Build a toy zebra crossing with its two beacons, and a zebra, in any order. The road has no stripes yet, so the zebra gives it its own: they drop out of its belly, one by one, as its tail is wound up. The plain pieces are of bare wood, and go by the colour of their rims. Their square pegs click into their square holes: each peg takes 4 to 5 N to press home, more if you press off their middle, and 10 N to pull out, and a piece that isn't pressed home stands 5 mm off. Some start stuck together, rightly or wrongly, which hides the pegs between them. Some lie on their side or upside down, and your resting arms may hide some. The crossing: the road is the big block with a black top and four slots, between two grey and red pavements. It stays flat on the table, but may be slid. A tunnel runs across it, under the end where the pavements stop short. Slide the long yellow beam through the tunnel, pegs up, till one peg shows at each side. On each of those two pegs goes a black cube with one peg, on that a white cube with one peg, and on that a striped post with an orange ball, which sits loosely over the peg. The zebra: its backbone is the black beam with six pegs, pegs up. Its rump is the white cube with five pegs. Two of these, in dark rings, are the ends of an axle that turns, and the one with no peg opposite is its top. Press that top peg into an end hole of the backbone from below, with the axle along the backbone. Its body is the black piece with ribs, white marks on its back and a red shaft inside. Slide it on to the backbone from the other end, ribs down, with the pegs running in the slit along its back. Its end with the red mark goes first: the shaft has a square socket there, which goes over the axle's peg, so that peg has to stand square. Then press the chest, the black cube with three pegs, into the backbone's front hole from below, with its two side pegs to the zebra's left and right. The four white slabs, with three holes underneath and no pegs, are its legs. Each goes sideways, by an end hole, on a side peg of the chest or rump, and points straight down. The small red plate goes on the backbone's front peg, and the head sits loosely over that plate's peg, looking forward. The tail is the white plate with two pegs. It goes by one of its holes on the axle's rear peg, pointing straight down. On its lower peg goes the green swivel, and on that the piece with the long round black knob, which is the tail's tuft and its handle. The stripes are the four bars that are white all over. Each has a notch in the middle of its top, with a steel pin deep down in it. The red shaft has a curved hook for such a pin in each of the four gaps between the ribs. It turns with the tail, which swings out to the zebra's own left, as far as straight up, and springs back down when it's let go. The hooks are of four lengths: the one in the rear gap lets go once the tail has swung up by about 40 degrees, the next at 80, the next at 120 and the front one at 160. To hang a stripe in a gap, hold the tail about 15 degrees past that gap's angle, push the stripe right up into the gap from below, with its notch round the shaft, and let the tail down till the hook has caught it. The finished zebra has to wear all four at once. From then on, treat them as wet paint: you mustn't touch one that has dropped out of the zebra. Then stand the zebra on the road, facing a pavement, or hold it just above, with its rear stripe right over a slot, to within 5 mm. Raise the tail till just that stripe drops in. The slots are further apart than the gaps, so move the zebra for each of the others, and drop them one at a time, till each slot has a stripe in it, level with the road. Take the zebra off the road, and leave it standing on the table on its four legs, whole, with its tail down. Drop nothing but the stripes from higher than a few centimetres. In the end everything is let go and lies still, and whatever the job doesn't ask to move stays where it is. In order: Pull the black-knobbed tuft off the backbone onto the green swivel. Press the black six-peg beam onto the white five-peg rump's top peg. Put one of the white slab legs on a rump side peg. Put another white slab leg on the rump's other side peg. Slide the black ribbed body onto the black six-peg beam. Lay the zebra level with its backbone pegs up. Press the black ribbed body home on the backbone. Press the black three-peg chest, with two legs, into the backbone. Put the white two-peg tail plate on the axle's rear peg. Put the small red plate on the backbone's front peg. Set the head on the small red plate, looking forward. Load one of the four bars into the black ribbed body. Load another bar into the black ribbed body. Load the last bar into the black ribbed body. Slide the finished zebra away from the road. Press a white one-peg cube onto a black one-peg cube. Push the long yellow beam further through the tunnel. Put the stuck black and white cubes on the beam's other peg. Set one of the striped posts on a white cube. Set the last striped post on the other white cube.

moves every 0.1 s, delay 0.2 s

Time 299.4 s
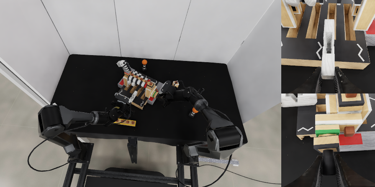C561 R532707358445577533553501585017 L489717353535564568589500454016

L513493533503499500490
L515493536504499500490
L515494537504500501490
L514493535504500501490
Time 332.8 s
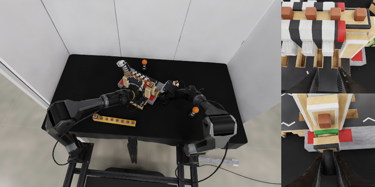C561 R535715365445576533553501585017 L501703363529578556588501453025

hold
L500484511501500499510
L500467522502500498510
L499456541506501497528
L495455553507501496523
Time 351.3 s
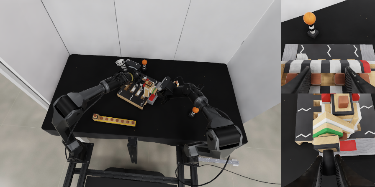C561 R530702361446577534553500585017 L500695387536570562587499450045

R501501499
R500502498
R500504497
R499506496
R499506496 L500499500
R499506495 L500498500
R499505496 L500496500
R499505496 L499494500
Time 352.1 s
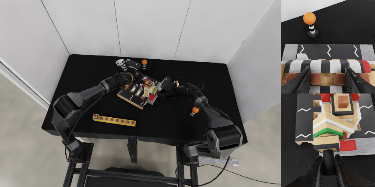C561 R530702361446577534553500585017 L500695387536570562587499450045

R499505496 L499493501
R498504497 L499492502
R497504498 L497492503
R496503500 L496492503
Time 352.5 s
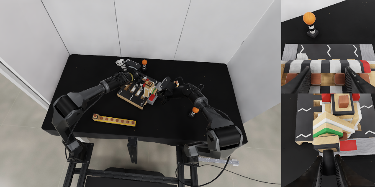C561 R530702360446577534553500585017 L501695387536570561587499450045

R495502501 L495492503
R494502502 L494492504
R494502503 L494493504
R494503504 L494494505
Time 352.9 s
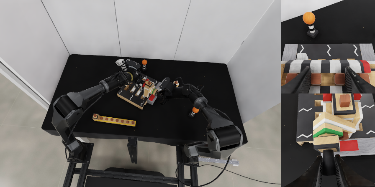C561 R530702360446577534553500585017 L500695387536571561586499449045

R495503504 L494496504
R496502504 L495498504
R496501504 L495499503
R497501504 L495500503
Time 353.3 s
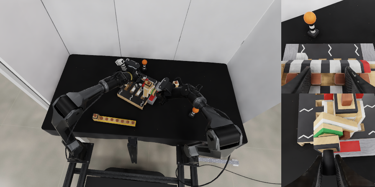C561 R529703360446577533553501585017 L500695387537571561586499449045

R497501505 L495500503
R498501504 L496500503
R499500504 L497500503
R500499503 L498500502
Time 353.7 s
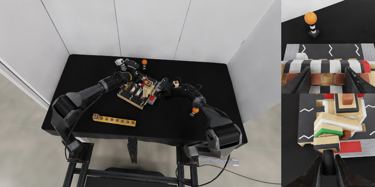C561 R528703360446577533553501585017 L499695387537570561586499449045

R500499503 L498500501
R500499502 L498500501
hold
hold
hold
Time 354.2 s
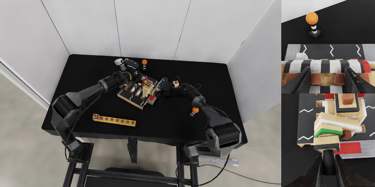C561 R528703361446577533553501585017 L498695388536570561586499450045

R502498502
R502496503
R504492507
R507489509
R508490512
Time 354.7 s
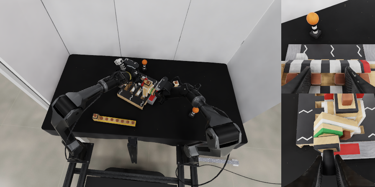C561 R528702362446577534552499585017 L498694388536570562587499450045

R510492513
R509495511
R508498509
R506500505
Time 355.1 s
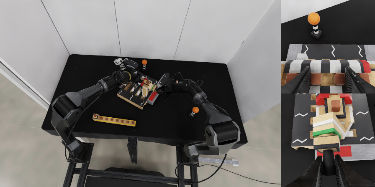C561 R530699366446577534552499586017 L498694388536570562587499450045

R504500502
R503501500
R502501499
R502501499
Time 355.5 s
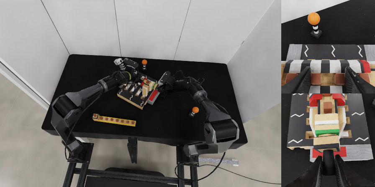C561 R531699368446577534551499586017 L498694388536570562587499450045

R502501499
R502501499
R502501499
R502501499
R502501499
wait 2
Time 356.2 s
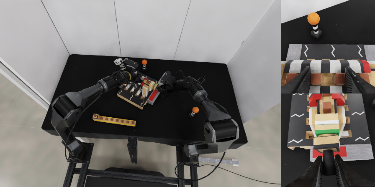C561 R531699368445577533552500586017 L498695388536570562587499450045

R500500498
R499500496
R497501493
R495502489
R493504486
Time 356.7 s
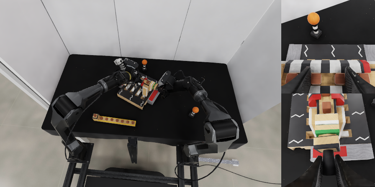C561 R531699367445577533552501585017 L498695388536570562587499450045

R493506484
R493509485
R493511486
R494514487
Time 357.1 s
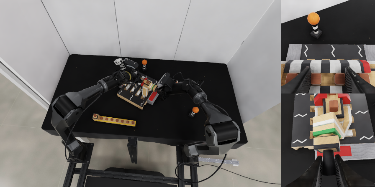C561 R529700364446577534553500585017 L498695388536570562587499450045

R495516488
R496517491
R498518493
R499518496
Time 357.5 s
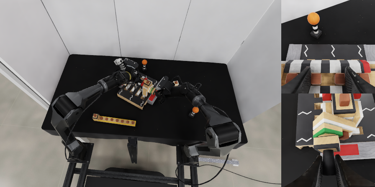C561 R527704361445577533553501585017 L498695388536570562587499450045

R500520498
R502521500
R503520503
R505518506
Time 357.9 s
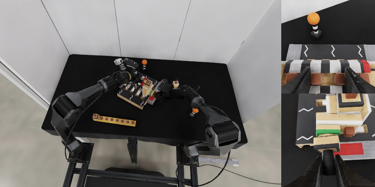C561 R527708361445576533552501585017 L498695388536570562587499450045

R506516508
R507514509
R508512511
R508509512
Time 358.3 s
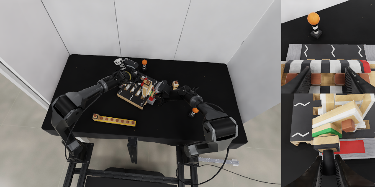C561 R528712363444577532552502586017 L498695388536570562587499450045

R508507512
R507505510501500499516
R506503508501500499516
R505499503501499499513
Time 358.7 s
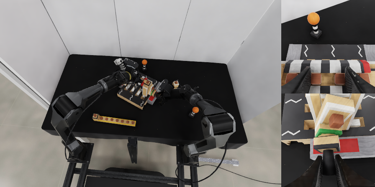C561 R530715366445577533553501585019 L498695388536570562587499450045

R504497498
R507490493
R510484489
R510483488
